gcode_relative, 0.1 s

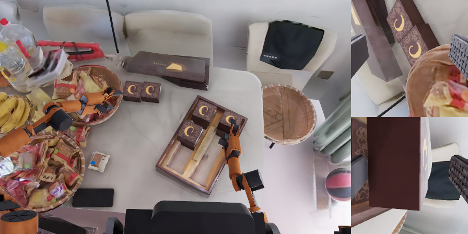R 555 -193 103, 89 -5 -46, 44 -21 87, 71. L 635 290 171, 51 -54 -67, -46 48 -75, 72. Camera -38 48 1364, 45 0 -89, 2 -100 2

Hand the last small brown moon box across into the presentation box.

T1 G91 G1 X-1.6 Y-0.1 Z0.4 A0.0 B0.0 C0.0 S72.4
T2 G91 G1 X0.0 Y0.0 Z0.0 A0.0 B0.0 C0.0 S72.6
